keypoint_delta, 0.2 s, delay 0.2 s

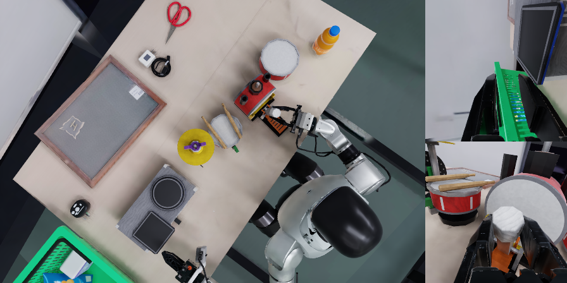R 196 1099 199, -95 4 30, 29 -16 94, 29. L -142 1050 -237, -80 13 59, 10 99 -9, 23. Camera 1194, 0 100 10, 100 0 0

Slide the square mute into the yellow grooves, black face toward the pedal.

R500500500509495527492504473 L513563502500473513508463505
